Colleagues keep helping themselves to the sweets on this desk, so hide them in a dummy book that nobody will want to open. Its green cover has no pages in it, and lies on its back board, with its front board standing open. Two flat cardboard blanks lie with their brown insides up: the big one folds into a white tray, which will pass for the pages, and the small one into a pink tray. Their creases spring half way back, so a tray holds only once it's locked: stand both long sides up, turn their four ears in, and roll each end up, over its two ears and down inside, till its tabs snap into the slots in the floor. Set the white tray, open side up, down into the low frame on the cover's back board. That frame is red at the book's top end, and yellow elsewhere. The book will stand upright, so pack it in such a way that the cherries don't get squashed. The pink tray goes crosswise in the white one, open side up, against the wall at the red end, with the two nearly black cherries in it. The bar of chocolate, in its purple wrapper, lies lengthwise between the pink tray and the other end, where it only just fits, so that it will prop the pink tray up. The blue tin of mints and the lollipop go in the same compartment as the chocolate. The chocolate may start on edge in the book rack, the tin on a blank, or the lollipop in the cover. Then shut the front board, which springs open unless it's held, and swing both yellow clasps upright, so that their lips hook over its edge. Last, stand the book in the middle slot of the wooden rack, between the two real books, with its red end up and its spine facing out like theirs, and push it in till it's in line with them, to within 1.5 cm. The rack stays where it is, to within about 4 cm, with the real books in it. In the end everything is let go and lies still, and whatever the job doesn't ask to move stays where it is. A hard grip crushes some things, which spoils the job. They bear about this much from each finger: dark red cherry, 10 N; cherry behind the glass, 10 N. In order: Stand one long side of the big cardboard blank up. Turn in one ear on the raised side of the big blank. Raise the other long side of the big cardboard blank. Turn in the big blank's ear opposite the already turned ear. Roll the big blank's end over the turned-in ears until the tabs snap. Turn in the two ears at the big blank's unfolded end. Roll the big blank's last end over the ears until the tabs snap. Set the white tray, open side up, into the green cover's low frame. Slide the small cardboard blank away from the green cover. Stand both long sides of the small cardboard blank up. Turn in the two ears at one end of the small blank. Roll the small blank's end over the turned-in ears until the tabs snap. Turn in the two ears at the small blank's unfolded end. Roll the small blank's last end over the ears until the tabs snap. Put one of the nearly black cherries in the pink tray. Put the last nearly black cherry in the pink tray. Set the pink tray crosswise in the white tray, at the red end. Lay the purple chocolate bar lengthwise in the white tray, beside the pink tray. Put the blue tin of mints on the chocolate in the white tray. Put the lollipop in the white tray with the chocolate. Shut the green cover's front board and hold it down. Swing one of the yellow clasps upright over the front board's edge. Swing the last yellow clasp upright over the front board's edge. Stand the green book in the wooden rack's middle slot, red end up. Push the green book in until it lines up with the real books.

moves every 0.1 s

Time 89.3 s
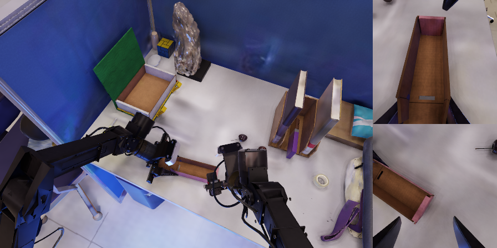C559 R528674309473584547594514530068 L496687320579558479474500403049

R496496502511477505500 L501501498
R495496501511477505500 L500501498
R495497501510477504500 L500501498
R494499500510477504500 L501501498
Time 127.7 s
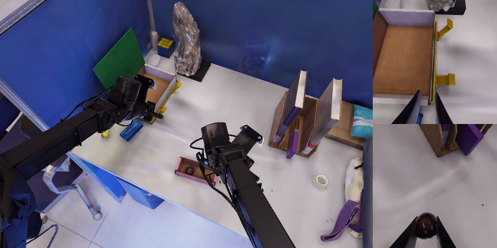C559 R542670321546580538570493429023 L471668368528573563591500459021

R461498477487484511500
R461498478487484511500
R463499482487484511500
R464500486487483511500
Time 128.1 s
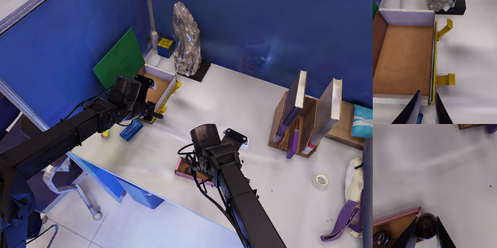C559 R529668314529590532583493445023 L471668368528573563591500459021

R467504492487483511500
R470510496487483511500
R474515498487485510500
R477514500488486509500
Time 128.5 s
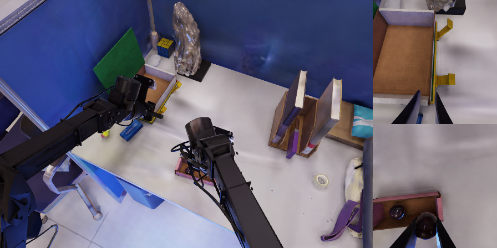C559 R519670314512596523592497462023 L471668368528573563591500459021

R483511500491490507500
R489509498493493505500
R494506497495496503500
R496505497497498502500
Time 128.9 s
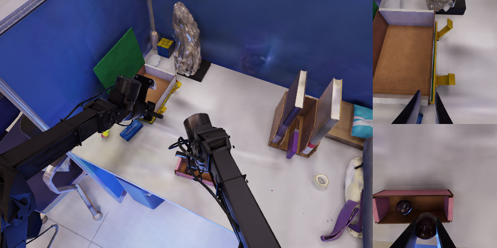C559 R516671314507598518595499469023 L471668368528573563591500459021

R496505498498499502500
R497505498
R497505498
R498504498
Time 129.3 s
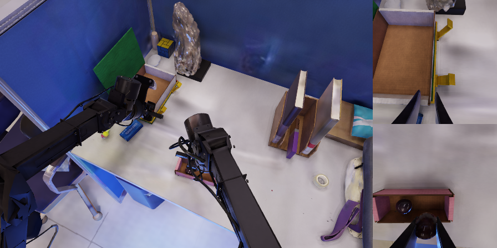C559 R516671314506598517595500469023 L471668368528573563591500459021

R498503499
R499502500
hold
hold
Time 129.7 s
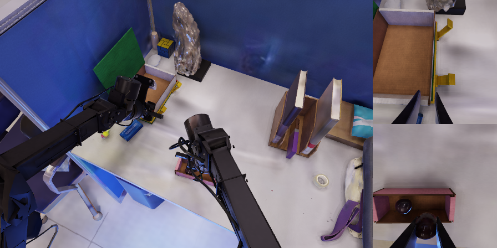C559 R516672314505598517595500469023 L471668368528573563591500459021

hold
R500510500
R500519500
R500518501
R500514503
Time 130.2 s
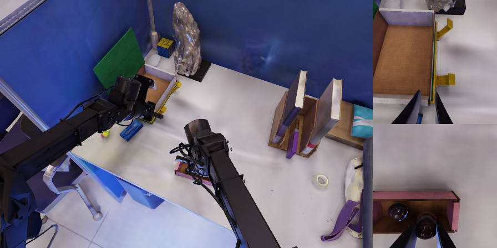C559 R516678313505599516595500469023 L471668368528573563591500459021

R500512502
R500511501
R500509501
R500507502
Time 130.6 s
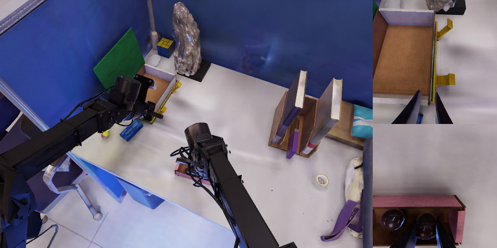C559 R516682313505598517595500469023 L471668368528573563591500459021

R500507501
R500508501
R500508501
R500505501
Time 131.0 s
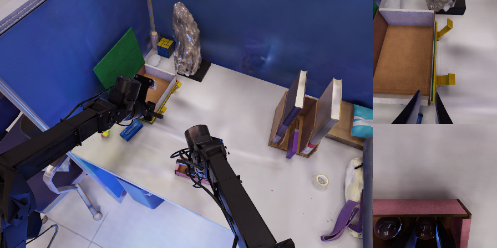C559 R516685313505598517595500469023 L471668368528573563591500459021

hold
hold
hold
hold
R500500500500500500514
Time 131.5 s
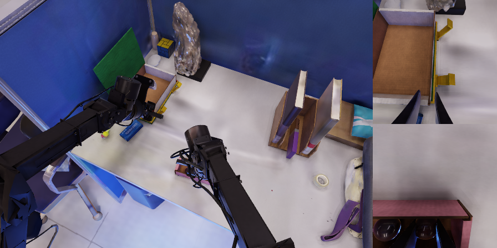C559 R516685314505598517595500469026 L471668368528573563591500459021

R500500500500500500514
R500500500500500500508
hold
hold
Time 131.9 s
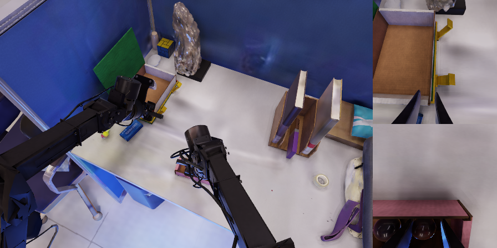C559 R516685314505598517595500469036 L471668368528573563591500459021

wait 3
R500486499
R500473499
R500468498502495501500
R500469497503490501500
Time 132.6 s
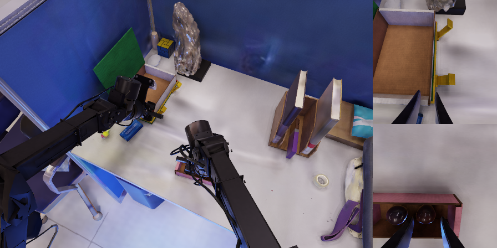C559 R516677314504598518596501473036 L471668368528573563591500459021

R500478497505484502500
R501486496505480502500
R500490498507479503500
R500490501508479503500
